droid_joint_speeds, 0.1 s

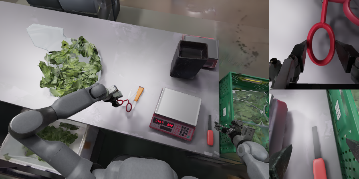R joints -39 -53 -20 127 126 -14 -1, 372 -487 159, 61 -7 -79, -11 -99 0, 88. L joints -72 -42 116 -107 -87 38 22, 470 200 62, 19 -28 -94, -84 -54 0, 45. Camera 103 37 1076, 43 5 -90, 12 -99 0

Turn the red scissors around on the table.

[0.00, 0.00, 0.00, 0.00, 0.00, 0.00, 0.00, 0.00, -0.22, 0.10, 0.09, -0.50, -1.24, 0.17, -1.26, 1.00]
